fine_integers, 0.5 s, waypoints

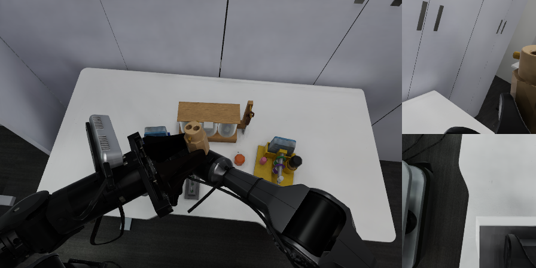R 242 133 170, -7 30 -95, 99 13 -3, 30. L 218 50 518, 54 -84 2, -79 -51 34, 30. Camera 83 24 858, 42 4 -91, 9 -100 0
24162,13304,17039,-19001,-21521,-2685,2980,21832,4962,51826,16457,-5540,13848,2980

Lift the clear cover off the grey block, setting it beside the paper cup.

22998,17226,13392,-18508,-21735,-3176,2258,21356,4677,52201,16142,-5649,13736,0
